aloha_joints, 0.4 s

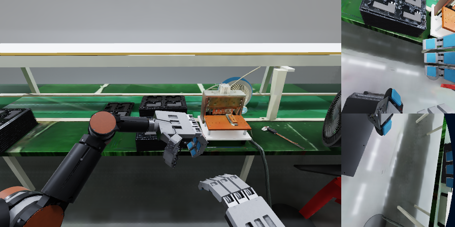R joints 96 -87 9 113 -80 -64 -111, 349 -136 97, 18 13 -98, -96 25 -14, 141, tips -101 -33 150, -163 -199 128, -134 -218 126, -105 -236 123. L joints -139 -113 -81 62 -49 -63 -113, 547 -28 185, 15 21 -97, 74 -67 -3, 77, tips -103 55 141, -120 148 144, -91 162 142, -60 172 138. Torso joints 385. Base. Camera 119 0 611, 87 0 -50, 1 -100 0
[-2.423, -1.967, -1.415, 1.078, -0.856, -1.098, -1.971, 0.53, -0.103, 0.055, 0.141, -0.120, 0.148, 0.144, -0.091, 0.162, 0.142, -0.060, 0.172, 0.138, 1.676, -1.518, 0.151, 1.975, -1.396, -1.121, -1.931, 0.99, -0.101, -0.033, 0.150, -0.163, -0.199, 0.128, -0.134, -0.218, 0.126, -0.105, -0.236, 0.123, 0.385, 0.000, 0.000, 0.000]

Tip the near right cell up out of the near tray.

[-2.423, -1.967, -1.415, 1.078, -0.856, -1.098, -1.971, 0.53, -0.103, 0.054, 0.142, -0.119, 0.147, 0.144, -0.090, 0.161, 0.142, -0.059, 0.171, 0.138, 1.676, -1.518, 0.151, 1.975, -1.396, -1.121, -1.931, 1.00, -0.102, -0.034, 0.150, -0.163, -0.199, 0.128, -0.134, -0.218, 0.125, -0.105, -0.236, 0.123, 0.385, 0.018, 0.009, -0.008]
